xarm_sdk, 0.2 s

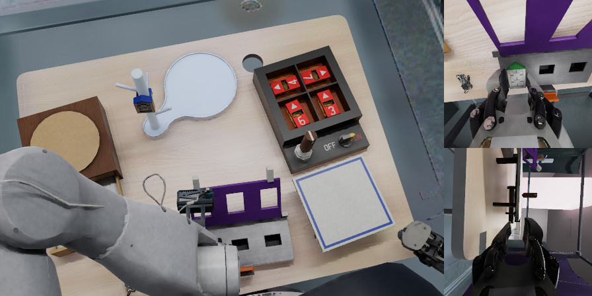R 202 -349 63, 73 68 -7, 5 5 100, 23. L 256 43 58, 28 -4 -96, -14 -99 0, 36. Camera 128 39 1029, 32 -7 -95, -21 -98 0
right.set_servo_cartesian([201.8, -349.0, 63.1, 94.0, 0.0, 132.8])
right.set_gripper_position(158)
left.set_servo_cartesian([256.3, 42.6, 58.3, 179.9, -16.5, -7.8])
left.set_gripper_position(240)

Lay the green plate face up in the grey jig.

right.set_servo_cartesian([202.0, -348.9, 63.0, 93.9, -0.1, 132.8])
right.set_gripper_position(163)
left.set_servo_cartesian([256.8, 42.9, 52.8, 179.7, -15.8, -7.6])
left.set_gripper_position(0)
